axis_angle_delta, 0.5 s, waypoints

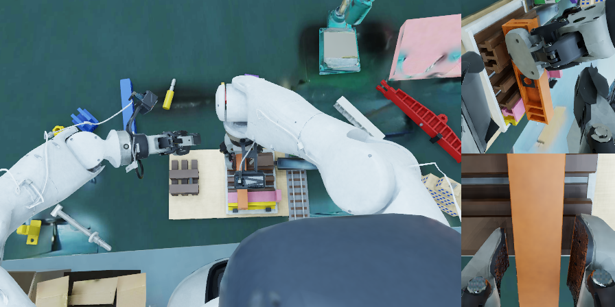R 413 8 66, -26 1 -96, 4 100 0, 40. L 451 123 145, 17 -89 -41, -17 -44 88, 53. Camera 170 52 1050, 26 -2 -97, -7 -100 0

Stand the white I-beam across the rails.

right position: 1.8 -2.1 5.1; rotation: 0.11 -0.44 0.89 2.5; gripper: 4.2
left rotation: 0.85 0.03 -0.52 0.1; gripper: 5.3
